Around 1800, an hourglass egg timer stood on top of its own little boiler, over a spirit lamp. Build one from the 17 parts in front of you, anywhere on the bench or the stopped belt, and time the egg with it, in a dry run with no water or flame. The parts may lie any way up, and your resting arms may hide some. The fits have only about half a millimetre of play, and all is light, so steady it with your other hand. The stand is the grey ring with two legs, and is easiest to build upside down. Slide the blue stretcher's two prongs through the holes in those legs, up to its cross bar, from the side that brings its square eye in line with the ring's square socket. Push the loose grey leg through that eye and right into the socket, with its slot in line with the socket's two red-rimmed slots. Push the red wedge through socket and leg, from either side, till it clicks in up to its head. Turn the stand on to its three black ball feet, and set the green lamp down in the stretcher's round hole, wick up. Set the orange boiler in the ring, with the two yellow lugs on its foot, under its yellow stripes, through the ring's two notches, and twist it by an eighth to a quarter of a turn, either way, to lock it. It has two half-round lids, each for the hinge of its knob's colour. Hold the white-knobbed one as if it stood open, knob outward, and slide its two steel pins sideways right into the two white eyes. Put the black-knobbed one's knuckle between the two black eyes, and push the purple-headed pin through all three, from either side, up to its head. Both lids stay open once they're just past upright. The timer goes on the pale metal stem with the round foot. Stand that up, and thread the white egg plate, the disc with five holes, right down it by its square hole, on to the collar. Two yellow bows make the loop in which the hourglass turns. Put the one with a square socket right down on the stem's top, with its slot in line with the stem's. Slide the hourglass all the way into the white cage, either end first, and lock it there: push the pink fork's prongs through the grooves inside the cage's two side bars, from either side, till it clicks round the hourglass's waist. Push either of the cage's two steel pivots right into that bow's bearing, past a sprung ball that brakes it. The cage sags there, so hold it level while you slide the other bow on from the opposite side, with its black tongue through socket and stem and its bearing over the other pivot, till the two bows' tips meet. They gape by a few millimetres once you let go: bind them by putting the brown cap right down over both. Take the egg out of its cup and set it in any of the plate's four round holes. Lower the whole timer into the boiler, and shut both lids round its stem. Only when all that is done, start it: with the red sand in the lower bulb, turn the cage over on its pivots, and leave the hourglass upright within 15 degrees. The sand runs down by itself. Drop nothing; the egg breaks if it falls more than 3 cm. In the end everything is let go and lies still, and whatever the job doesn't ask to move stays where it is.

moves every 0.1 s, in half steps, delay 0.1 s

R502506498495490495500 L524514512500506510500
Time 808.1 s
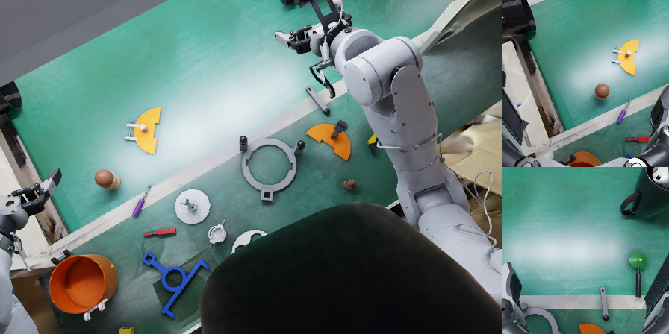C579 R526676361457556571586500551121e592691271 L399671282489557581599502512121e422683170

R505510497489482492500 L547528526501512518500
R514508504489482490500 L562536528499516518500e497492479
R514508504489482490500e543460533 L560536528497518518500e488486484
R512510502487482490500e553454535 L558538527495518521500
R517510505490482488500 L558536529497516520500
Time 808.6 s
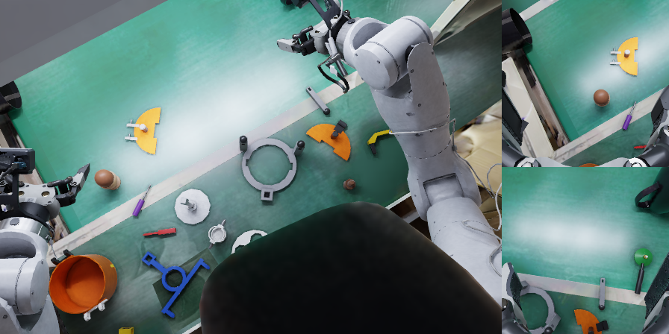C579 R526679359450566557576501565121e596686275 L410678288489556582598518501121e422682168

R514510504490482488500 L560532532495518519500
R510512504488480488500e526456530 L559534534493520519500
R506510501487482490500e532450531 L554530533493518517500
R511512510490482484493 L553532535487518516500
R499516508489476482493 L555534537483522516500
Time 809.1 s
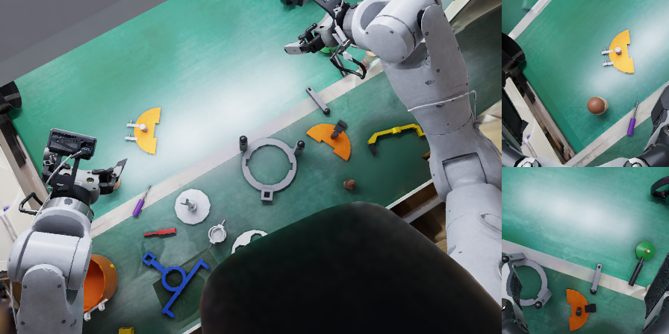C579 R528683359449576540563502578120e602676283 L424687296492559580593533485121e420682174

R493512507490482488500 L542522531488518510500
R478514513494482487484e489456533 L534522530483518505494
R465524517497476479485e474448538 L533528534477524506494
R456532521507474479465 L527526533475526502492e477470569
R444536520517476484473 L520524525474526500495e472462562
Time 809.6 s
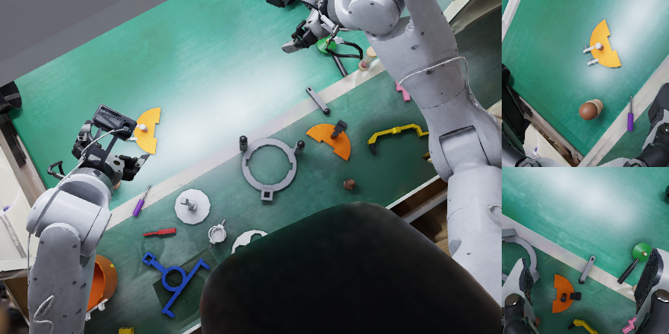C579 R523688362454585526546497589096e599667290 L434695303503572569585535460115e417680188

R472548500513470492465 L503522517476528500493
R501554482507464497478e537488496 L500522512476528498495
R536554475496468499475e560480493 L495526505478526497494
R557552473492468499485 L496524501482528497500e472452526
R545532485494480499492 L494518499488518500500e468450513
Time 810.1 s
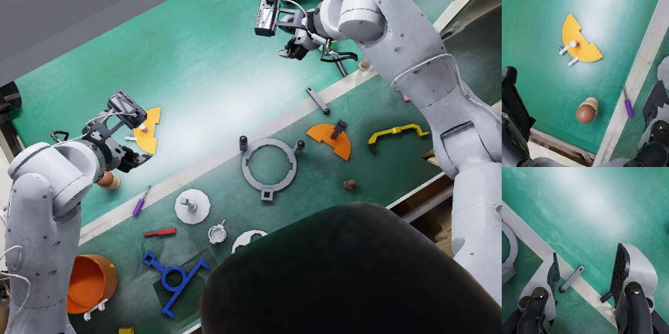C579 R520700359450585517517490598048e601664291 L437702305521585549571522433106e413672200

R540536478492486501495 L485518492489516504495
R538538464491478505500e545488487 L492524487489522502500
R546542465491480505500e545484487 L490524488490520500500
R550544465489484502500 L492524487492520501500e481464503
R545544459489484504500 L495526483493520503500e478460501
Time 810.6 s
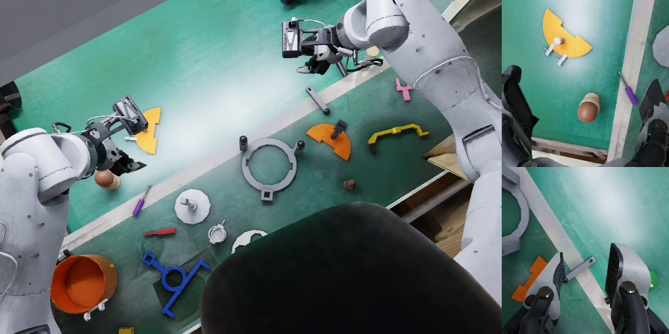C579 R529708351445584501498497600040e611662288 L436707303528589536556515419101e409665203

R546548455489484506500 L485528477493522507500
R531532470493490505500 L492518487495514503500
R533532471496496501500 L494518487495512503493
R529534460495496507500 L497524479495520505493e480454499
R533548446493494509500e543456485 L496530475495522507500e465414503
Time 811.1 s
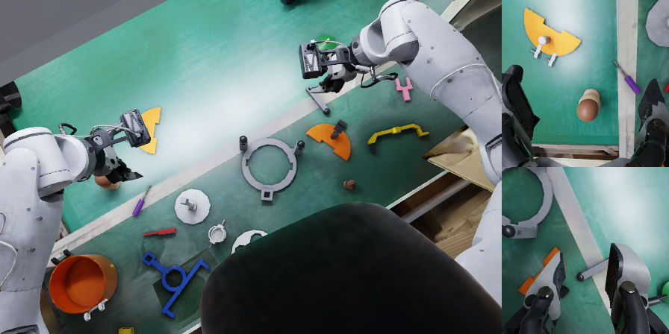C579 R536717341440579489488504599040e619658284 L435713298531591527541513410097e406659203

R530534466495496503500 L485520479496514510500
R522532465499502506500 L485520477496514510500
R509534453500504512500 L496526473497520506500
R518550436496504512500 L493530467496524510500
R512532459497504508500 L491518478499514508500
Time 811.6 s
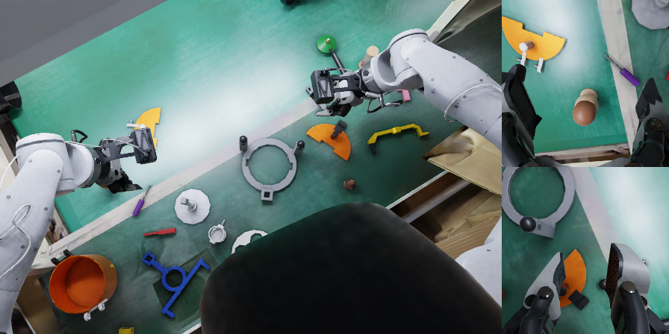C579 R540726330433573488487505599040e628654279 L435720292530593520524512404094e401644204

R507532459500510510500 L496520475499516508493
R496536451503516517500 L499528465499522508493e495470503
R500546433500516514500 L500532460496524510500
R498546433500518514500 L499532455496524510500
R493546432503520517500 L506536450496526510500
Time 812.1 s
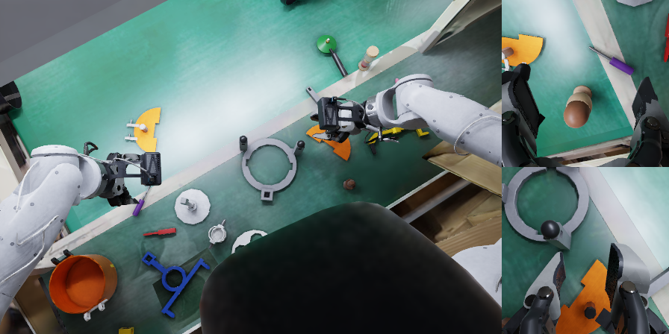C579 R539735319423563498499501600040e635654271 L434726284526596513506512401088e400638205

R496544437502516512500 L505532454496524510500
R501526458497506506500 L510530449495524507500
R502508486 L511532441495526505500e497482495
L511532443495524505500e498482498
L509526443495522503500
